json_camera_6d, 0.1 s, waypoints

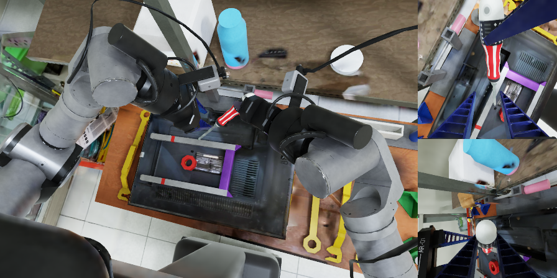R 74 -75 646, -40 -43 81, 75 35 56, 29. L -6 -49 676, 58 23 78, 23 87 -43, 40. Camera 854, -20 -25 -95
{"right": {"position": [0.074, -0.075, 0.646], "rotation": [0.522, -0.833, -0.185, 0.752, 0.346, 0.561], "gripper": 0.029}, "left": {"position": [-0.006, -0.049, 0.676], "rotation": [0.781, -0.427, -0.456, 0.226, 0.874, -0.430], "gripper": 0.040}}

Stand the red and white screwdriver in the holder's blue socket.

{"right": {"position": [0.117, -0.076, 0.627], "rotation": [0.565, -0.797, -0.214, 0.767, 0.412, 0.493], "gripper": 0.000}, "left": {"position": [-0.008, -0.051, 0.668], "rotation": [0.862, -0.331, -0.383, 0.157, 0.894, -0.420], "gripper": 0.041}}
